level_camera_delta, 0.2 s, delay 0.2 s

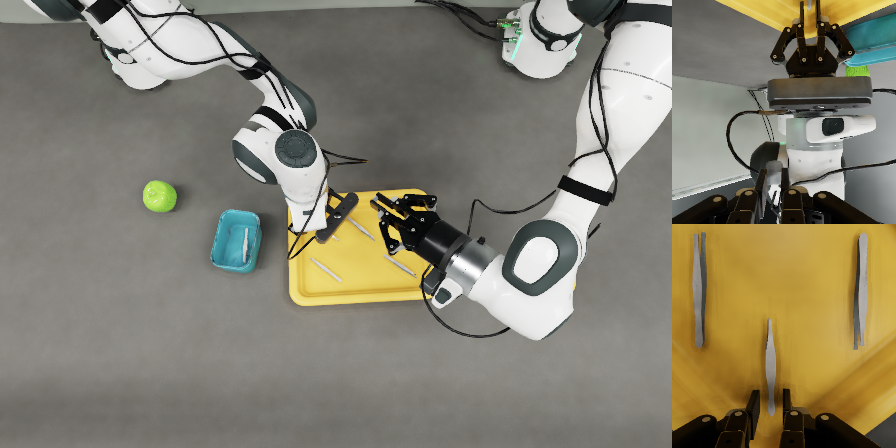R -95 1036 384, 0 100 0, -61 0 -79, 23. L 46 797 331, -73 19 66, -67 0 -74, 16. Camera 1053, -4 94 34, 100 4 0

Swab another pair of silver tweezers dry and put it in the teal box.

R500503500500500500497 L500500500500500500484
